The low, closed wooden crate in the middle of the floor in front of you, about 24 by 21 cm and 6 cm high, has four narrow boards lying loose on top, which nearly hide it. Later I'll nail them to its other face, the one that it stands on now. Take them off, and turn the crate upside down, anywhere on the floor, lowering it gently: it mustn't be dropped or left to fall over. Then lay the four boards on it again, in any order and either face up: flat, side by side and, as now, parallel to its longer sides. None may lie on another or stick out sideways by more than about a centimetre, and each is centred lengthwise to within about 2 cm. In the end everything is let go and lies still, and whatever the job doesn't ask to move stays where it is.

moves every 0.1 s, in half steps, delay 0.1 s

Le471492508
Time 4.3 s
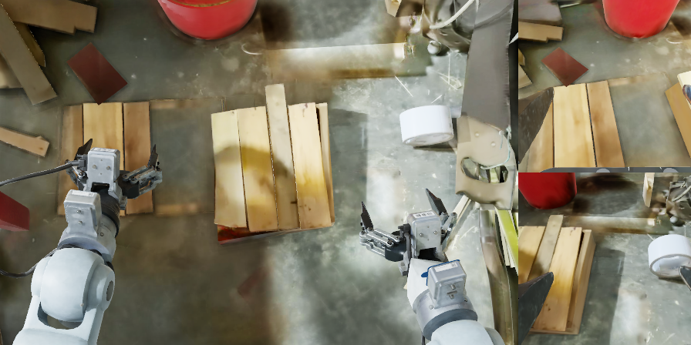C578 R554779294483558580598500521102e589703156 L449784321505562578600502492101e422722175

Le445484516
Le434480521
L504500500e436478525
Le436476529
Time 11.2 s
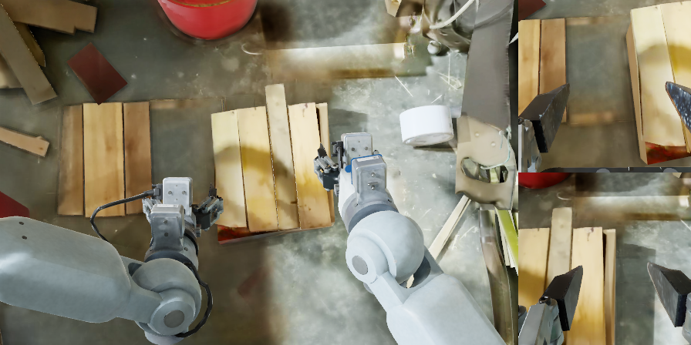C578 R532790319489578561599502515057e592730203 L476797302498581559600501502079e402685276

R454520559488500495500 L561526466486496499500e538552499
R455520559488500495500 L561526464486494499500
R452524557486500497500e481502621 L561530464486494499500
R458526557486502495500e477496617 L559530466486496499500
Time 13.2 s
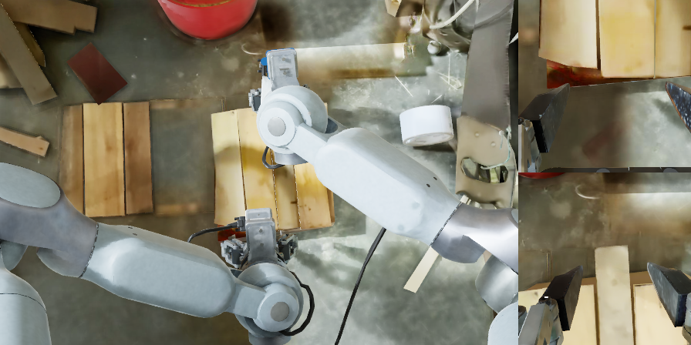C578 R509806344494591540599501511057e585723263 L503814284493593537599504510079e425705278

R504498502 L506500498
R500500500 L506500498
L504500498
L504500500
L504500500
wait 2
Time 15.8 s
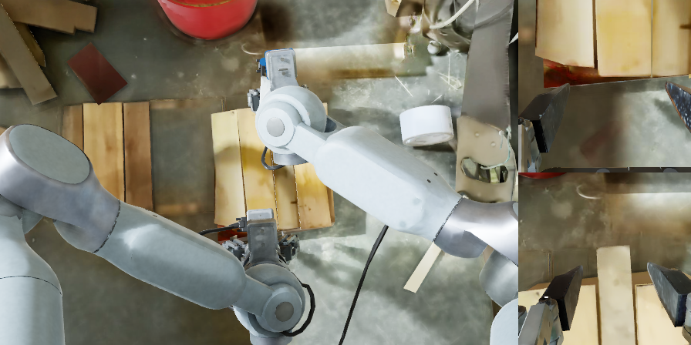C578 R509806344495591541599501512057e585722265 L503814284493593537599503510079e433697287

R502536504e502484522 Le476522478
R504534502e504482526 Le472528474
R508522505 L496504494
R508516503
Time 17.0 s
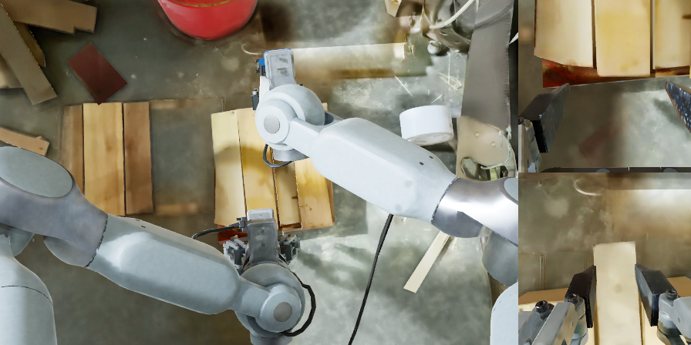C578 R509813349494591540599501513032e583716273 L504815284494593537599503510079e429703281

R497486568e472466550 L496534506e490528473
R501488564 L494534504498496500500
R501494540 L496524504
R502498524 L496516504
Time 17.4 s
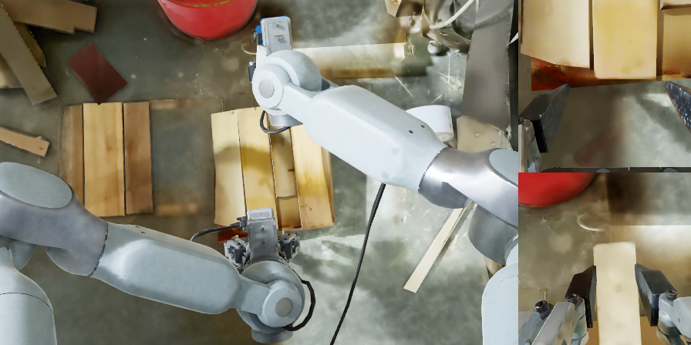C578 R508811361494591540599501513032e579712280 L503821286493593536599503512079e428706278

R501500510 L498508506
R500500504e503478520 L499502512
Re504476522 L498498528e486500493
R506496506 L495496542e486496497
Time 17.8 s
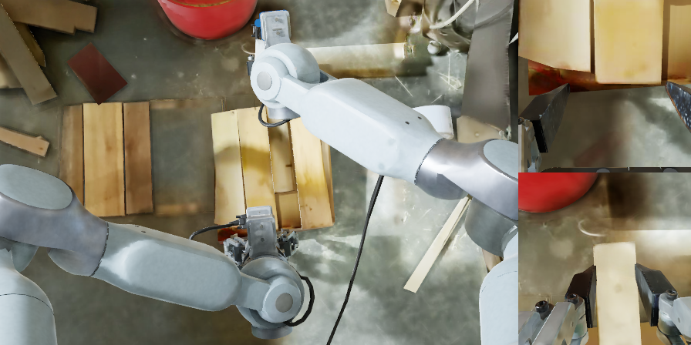C578 R507811361494591540599501513032e578710282 L504821287493593536599503511079e428706278

R508498505 L490496551
R504500502 L490496553
L490494549
Re503484514 L491496539
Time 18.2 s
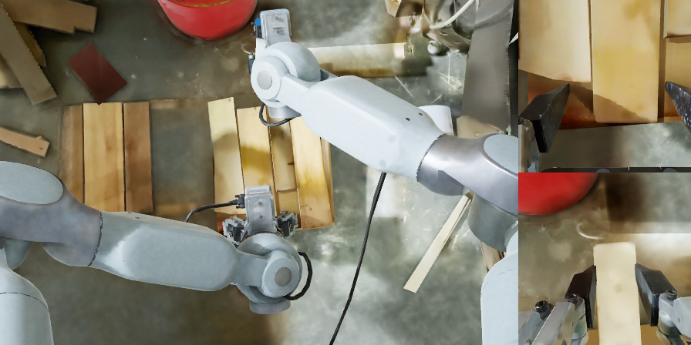C578 R508811362494591540599501513032e578709283 L503821296493593536599503511079e427705278

Re503482516 L503496518502500500460
R504496504 L512494503502500500460
L512496497500500500470
L508498499500502500489
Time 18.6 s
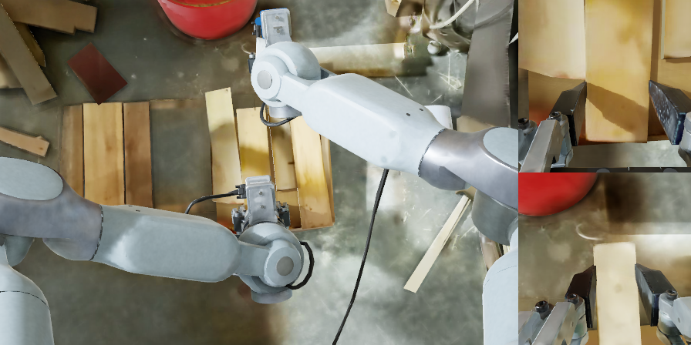C578 R508811362494591541599501513032e578707285 L504820298493593536599503512050e427704279

L500500500500500500489
L498500500500500500489
hold
hold
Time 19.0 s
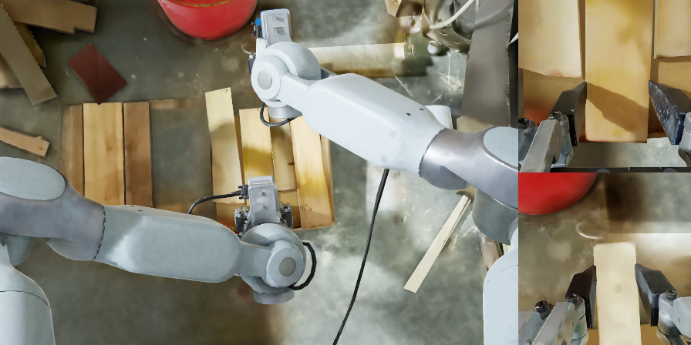C578 R508811362494591540599501513032e578707285 L504820298493593536599503512050e427704279

hold
hold
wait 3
R510484501 L499484492500508500490
R520466501 L497468486500514500490
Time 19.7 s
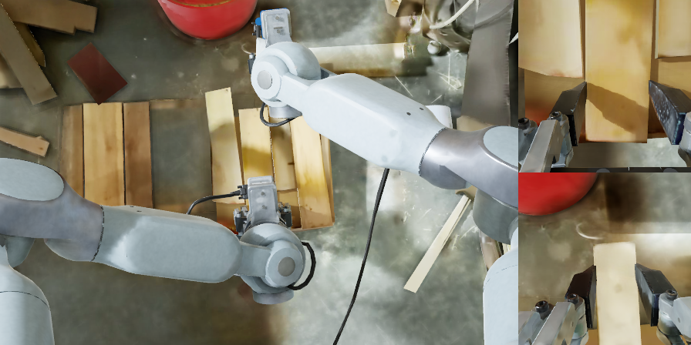C578 R510809362495591540599500512032e582706285 L504818297495593536600503508050e426703280

R554472506496502500490 L497470486500524502490
R580486506494502500490 L497480486498532502490
R608508508494504498490 L495490482498536502490
R612520506496504500490 L492492479500536502490
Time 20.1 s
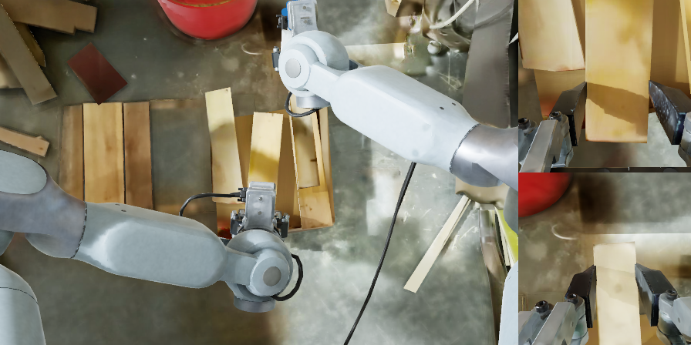C578 R524807363496593537599500511032e589703284 L503815294501593536599504489050e422698281

R610532504494504500490 L492494471498536500490
R614542502492504497490 L490494469498536502490
R588548501494504498490 L488496467498538502490
R570552499496504498490 L491498463498538502490
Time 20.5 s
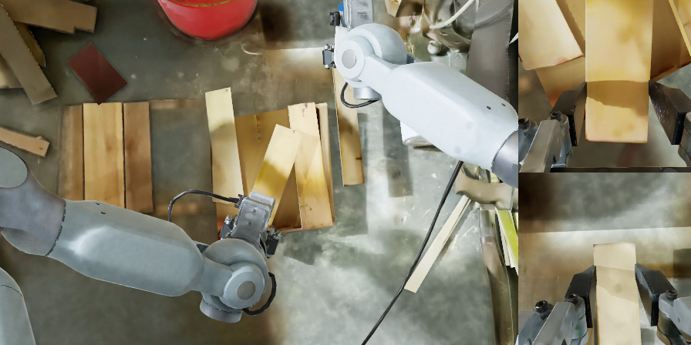C578 R545815364497594534600501508032e597701282 L501814286510594533591504459050e417692283

R542554495e491498507 L483502461498536502490
R534552499e485500511 L487504457498538502490
R522550502 L485506461498538502490
R518550501 L487504465498536502490
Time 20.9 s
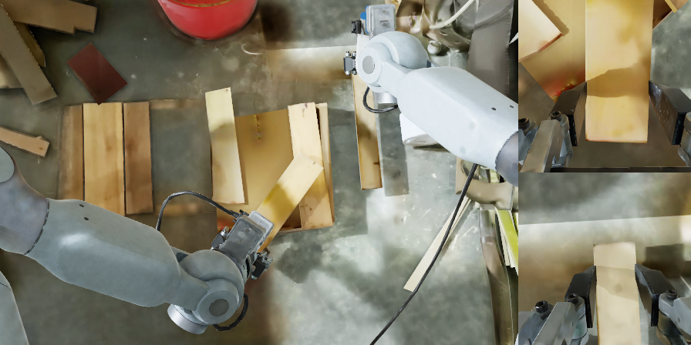C578 R551825364497594533600501508032e595702282 L498814278518594527577504436050e416686285

R512550495 L484506469498536504490
R508546497 L488506467498538502490
R504526498 L488508471498538502490
R504510498 L486510471498536502490
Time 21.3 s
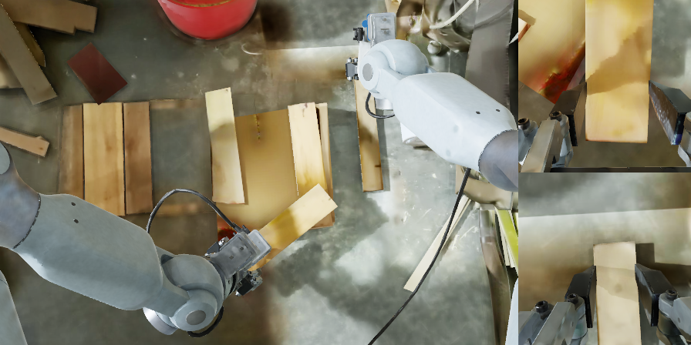C578 R552831364497594533600500507032e591704282 L496816272523595521559503420050e416682288

L490510475500536502490
L488514477500536504490
Re495490510 L489516481498538504490
Re495490512 L489516485498538502490
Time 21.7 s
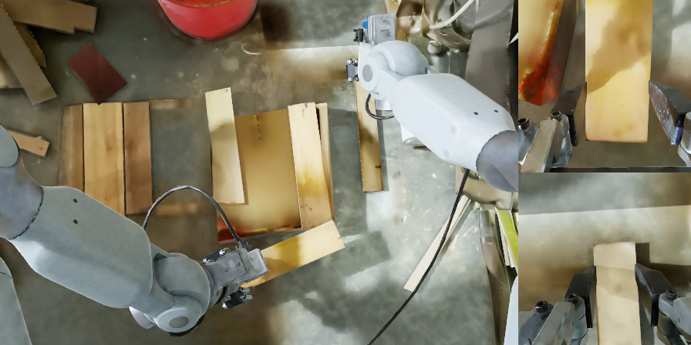C578 R552832364497594533600501507032e590705282 L494818266527595512536502407050e420678291

L489516491500532502490
L487518491500528504490
R496502498 L489528485500520502490
R498502498 L489538485502512502490
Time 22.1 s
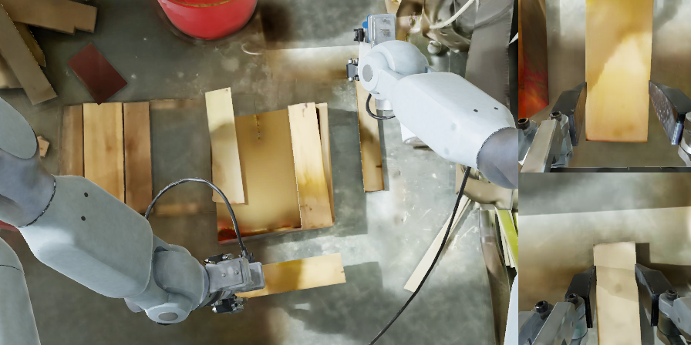C578 R552831364497594533600500507032e590704283 L493821264529596507516502401050e424678293

L490550479500508502490
L493554481498508502490e505544484
L493552491500506502490e499542482
Re497490510 L496546500500504500490
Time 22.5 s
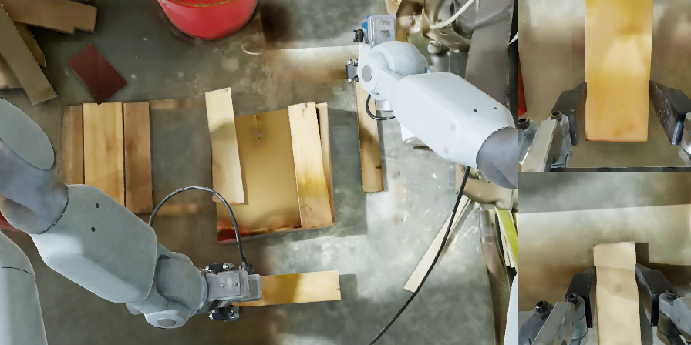C578 R552832364497594533600500507032e590703284 L491831260528596505510502401050e427683292

R500500500498502500520e497490510 L498528502500502500520
R502498500498500498520 L498510504500500500520
R500500498500500500515 L498502502500500500516e488506493
L498502502500500500505e490504493
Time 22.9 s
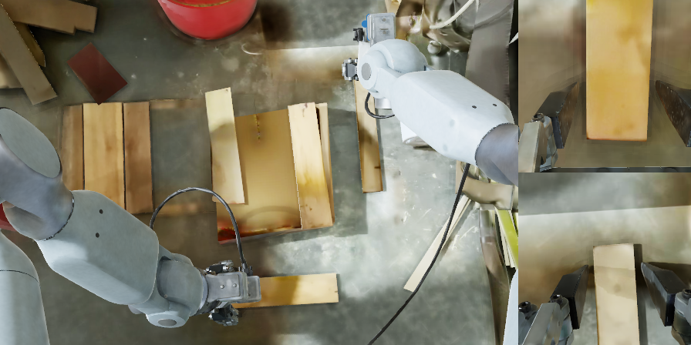C578 R552831364498594533600500507050e590702284 L491834260528596504509502400068e427687290

hold
hold
hold
hold
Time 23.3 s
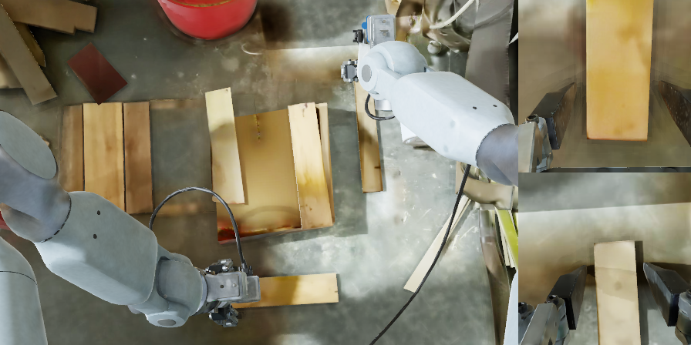C578 R552832363497595533600500507050e590702284 L491834260528596504510502400069e426686290

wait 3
R500490500 L500476502
R500480500 L500454502
R498468500 L499440518500492500500
R494460500 L492440531500482500500
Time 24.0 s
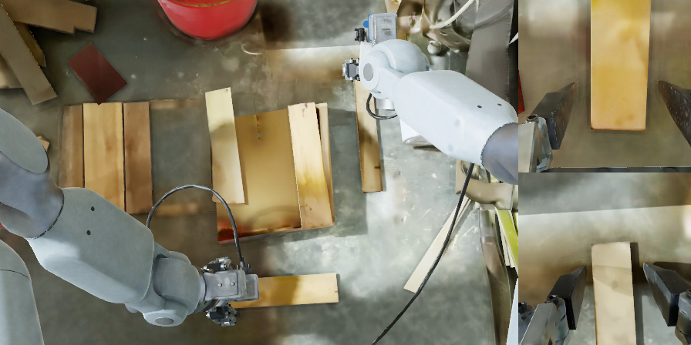C578 R553828363498594533600500507050e593700284 L490828261527596505512501401069e422682290

R487452491500500502526 L488450547500472500500
R483448483500500502526 L486462549498466500500
R474450466500498502518 L483470561500464500500
R467454455502496502505 L479474571500464502500
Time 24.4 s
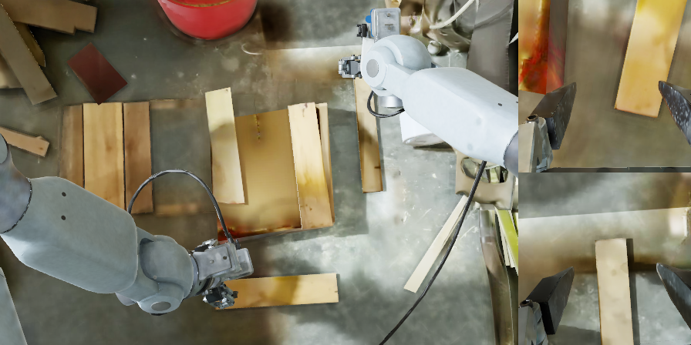C578 R552819360499595533600499506075e600697283 L486820271525596510534501406069e414676289

R462464445504496502500 L479478573500464502500
R460472439 L480482575500462500500
R459482433500496502500 L481486573500462500500
R461484435502496502500 L484486575502464502500
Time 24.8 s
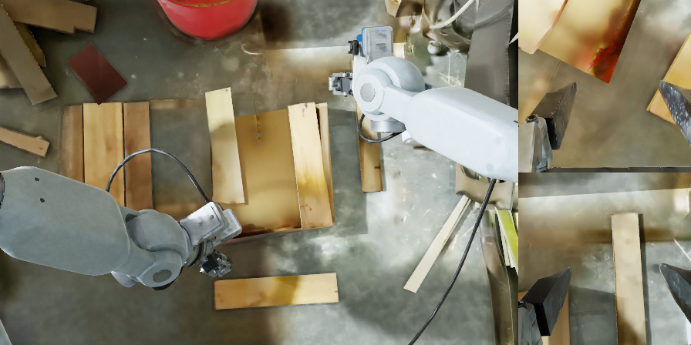C578 R546813349498594535600499508076e607695279 L482817284520597514558500419069e408673286

R465486435 L489484573500464502500
R465490431502496502500 L491484573500462500500
R463490433 L492486576502462500500
R465490431 L496488574500464502500
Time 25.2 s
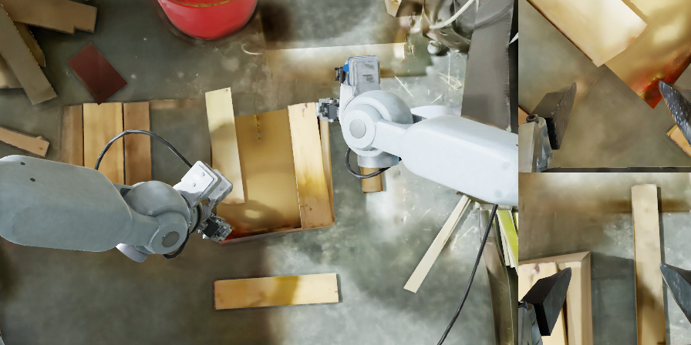C578 R540810337497593537600500509076e611696275 L480814298515597519578500437069e406673285

R465488433502496502500 L501490570500464502500
R465488433e510518473 L504488575502464500500
R469490430500496500500e508522473 L507490569500462500500
R463488433 L509490571500462502500
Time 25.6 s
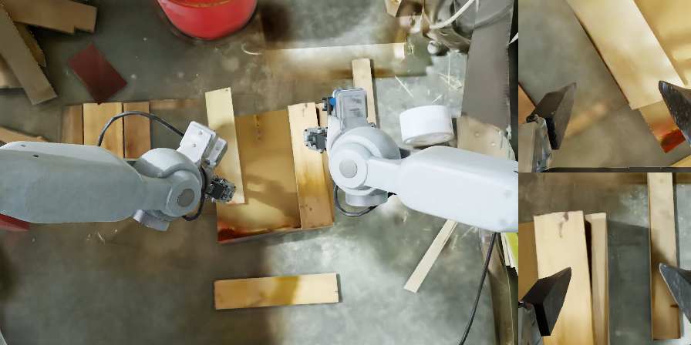C578 R534808324496593538599500511076e613698272 L481812311508598521592501461069e408675286

R465490437502498502500 L516488585500464502500
R467492437 L517488598500464500500
R469500435502496500500 L513490595500462502500
R470504446 L510494579500462502500
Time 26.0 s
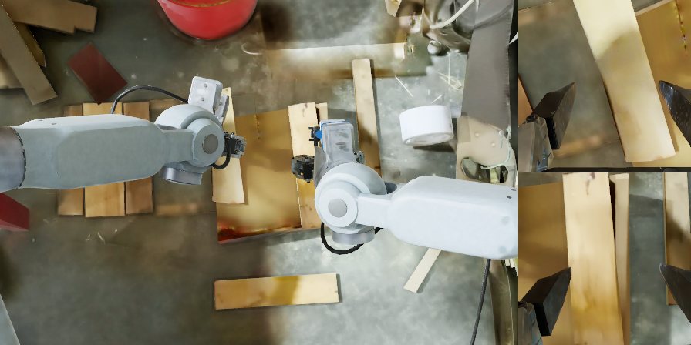C578 R528806311495592540599500512076e612701268 L485809330500598521599502490069e415678289

R477514456 L510498551500466502500
R482518467500498502500e493522481 L502502528500470502500
R491518481e495520484 L501504510500478500500
R495520490 L502504502500484500500
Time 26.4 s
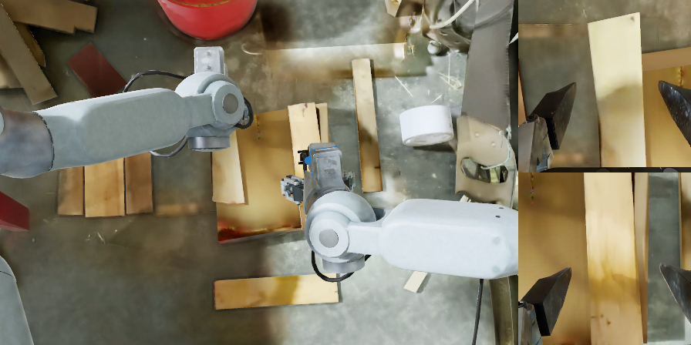C578 R525809306494592540599501513076e611704267 L486809336496598521600503508069e419680290

R496510500 L502504498498492500500
R498504500 L504502496
hold
hold
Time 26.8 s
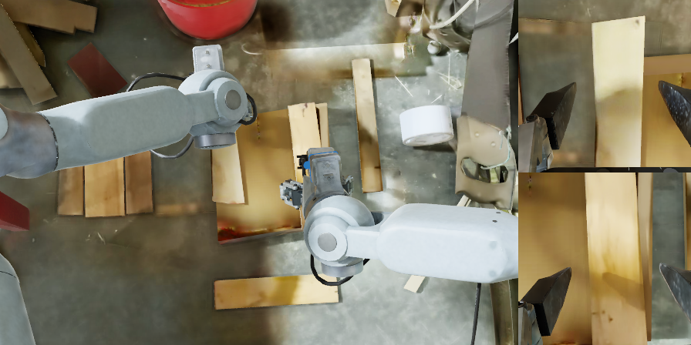C578 R525811306494592540599501513076e611706266 L486810336495598520599503511069e421682290

hold
R500512500 L504512498
R502522498502498500500 L504522500
R502526496 L502526500500502500500
R503528492 L498526500
R500520496 L498520500
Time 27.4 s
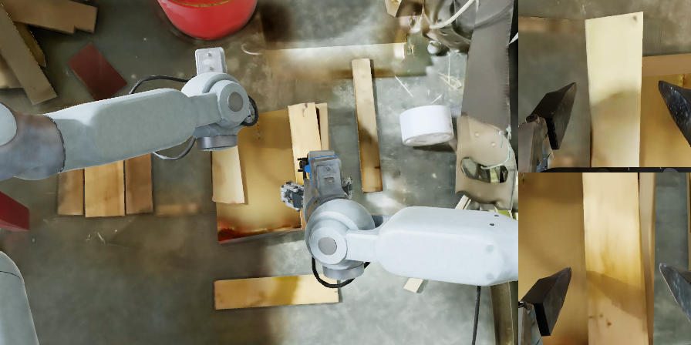C578 R526815305494591541599501514076e610707265 L487814336496598520599502511069e422684290

R502514498 L498514500
R500508498500500500463 L498508502502500502465
R498504498500500500463 L498504500500500502465
R498502498500498500473 L500502498500502500475
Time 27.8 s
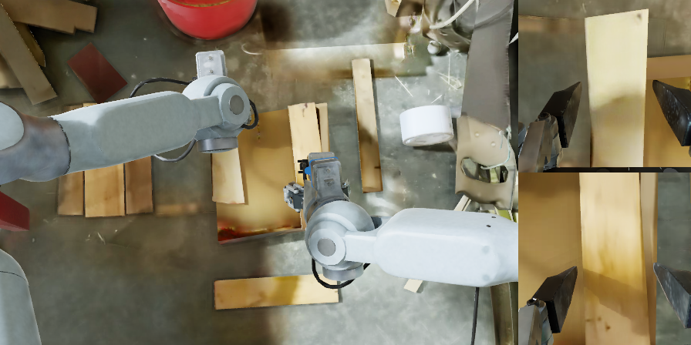C578 R526816305494591541599501514050e610707265 L487815336495598520599503511047e423685290

R498500498500498500489 L498500500500500500487
R500500498500500500489 L496500500500500500487
R500500500500500498489 L498500500500500500487
hold
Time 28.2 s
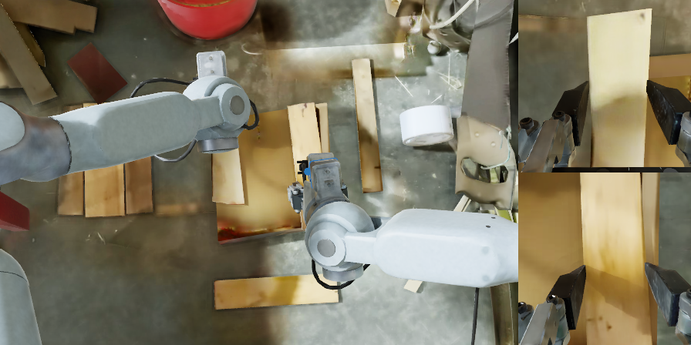C578 R526816305494591541599500514050e610707265 L486816336495598520599503511047e423685290

hold
hold
hold
R505482492 L498490496500508502490
R509466485498500500490 L497480492500514502490
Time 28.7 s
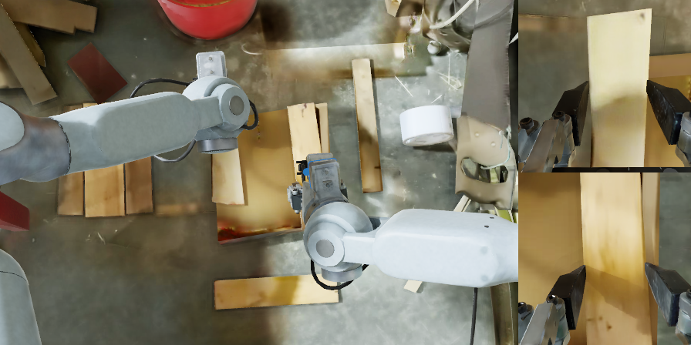C578 R526815305494591541599500514050e611706264 L486815335495598520600503508047e422684290

R526468454496502502490 L495478484500524500490
R541476429496504502490 L494484477498530500490
R553498404494504500490 L487490461498534502490
R554512394494504500490e547492435 L485492453498538502490
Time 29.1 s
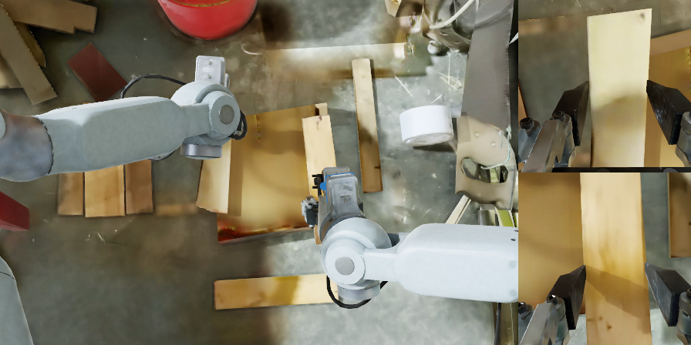C578 R534811293495592539599500512050e618703259 L484812331499598520599504488047e417679289

R558518392494504500490e545494429 L481498434498538502490
R560520390492506499490 L479502428498536502490
R551528404494506502490 L481504426496538502490
R547536409494504502490 L485504437496538502490
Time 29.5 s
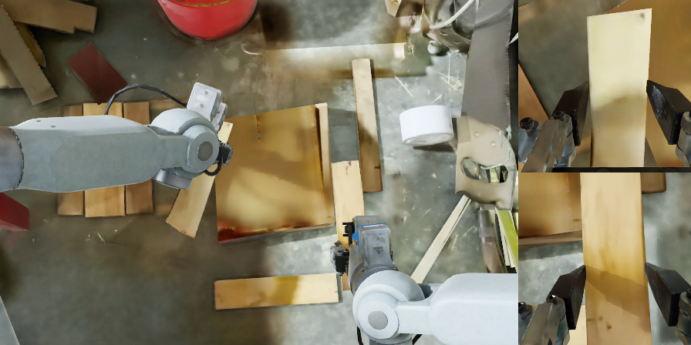C578 R545815273496593536600501508050e626701248 L479812318503598518592504461047e411675288

R537542433494502500490 L484504445498536502490
R529546454 L482504445498536502490
R518548475e494520477 L480504442498536502490
R514550479e490524479 L480504442498536502490
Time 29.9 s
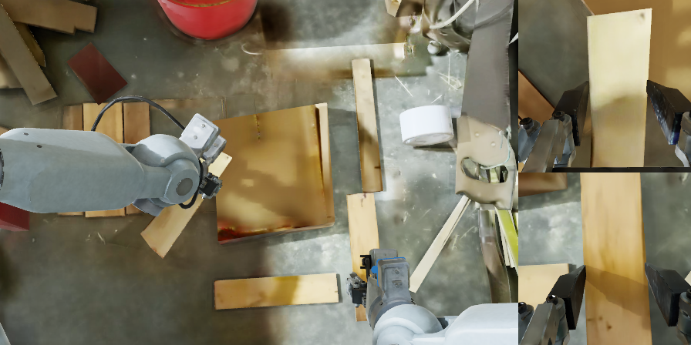C578 R550823263496594534600501508050e627701243 L475813307506599516578505438047e408671287

R509546489 L482506441496538502490
R506540496500502498490 L482506443496538502490e505474508
R504522502 L480504444498536502490e509472511
R500508502 L480504444498536502490
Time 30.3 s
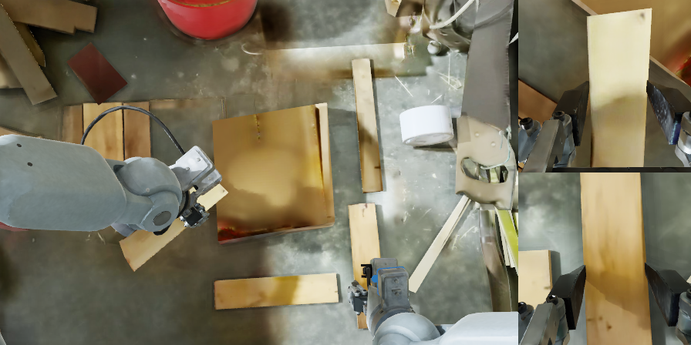C578 R552831261497594533600500508050e625705241 L471814296509599512559504419047e408667288

L482508445498536502490
L486510449498538502490
L487514453498538502490
L487516459498536502490
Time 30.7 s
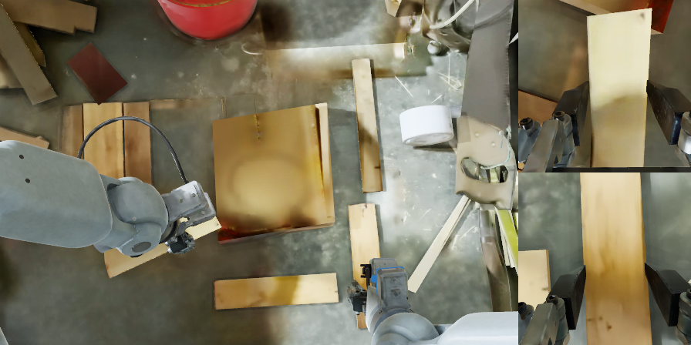C578 R551831261497594533600500508050e625705241 L467816286511599508534503406047e410664289

L486520467498532502490
L490520473498530502490
L490530479500522502490
L490540477500512502490
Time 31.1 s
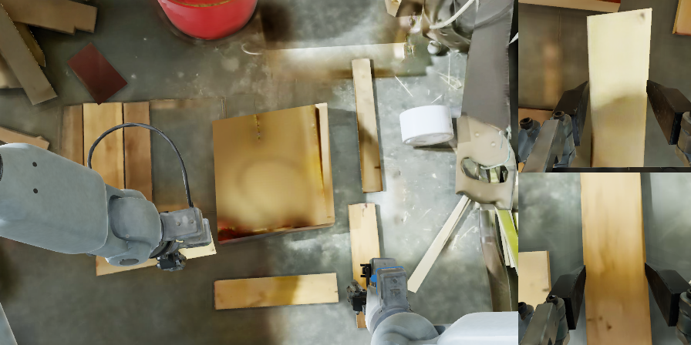C578 R551831261497594533600501507050e625705241 L465822279512599504514502401047e415667292

L490550477500508502490
L493554483500508500490
L497552492500506500490
L496546496e528534504
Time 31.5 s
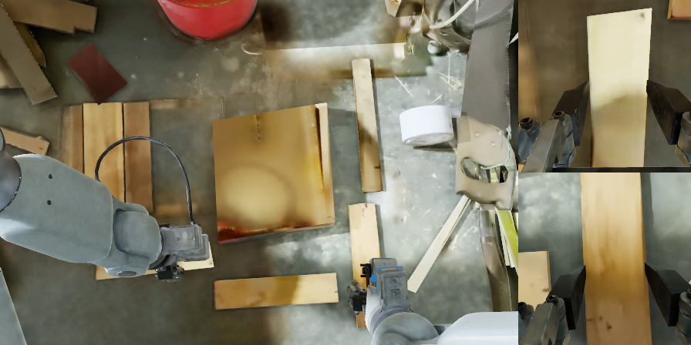C578 R551831261497594533600501507050e625705241 L463830276511599503509502400047e418672292

R500500500500500500520 L500526502500502500518e522518504
R500500500500500500520 L498510504500502502518
R500500500500500500516 L498502504502502500515
R500500500500500500505 L502502502502502500505
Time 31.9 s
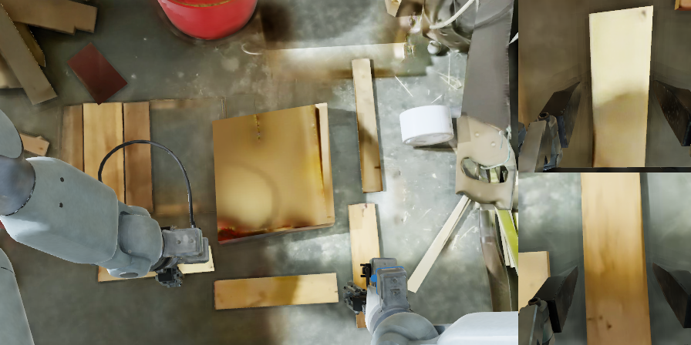C578 R551831261497594533600501507069e625705241 L463833276511599503508502400064e420675292

hold
hold
hold
hold
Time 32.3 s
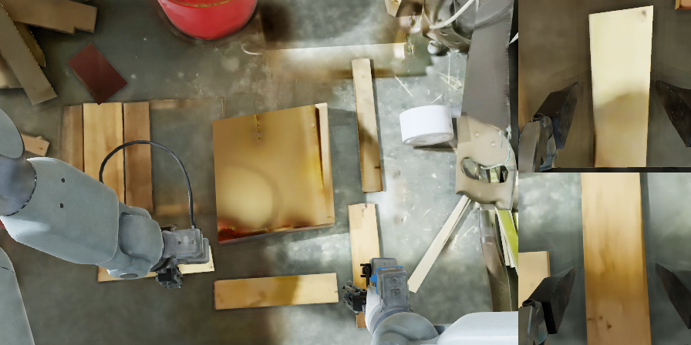C578 R551831261497594533600501507069e626704241 L463834276511599503507502400064e420675292

hold
R500476502 L500494502
R500454502 L500486500
R495456512502488500460 L500476500
R493470519506476498460 L500472502
R496484522508468495460 L502470506500498500460
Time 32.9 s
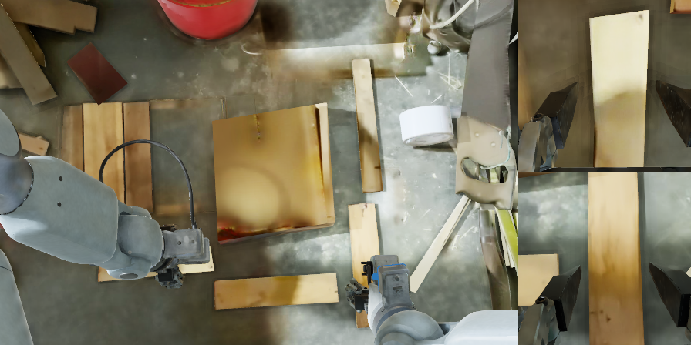C578 R551824264495593535599499515040e628701242 L464830276511599503507503400064e420672293

R497492518506466494460 L503468510500498500460
R496494522506464494472 L507476515504500496460
R498496526509464493487e508486505 L509484515509502493465
R498500530509464493500e506488504 L507492513513502491477
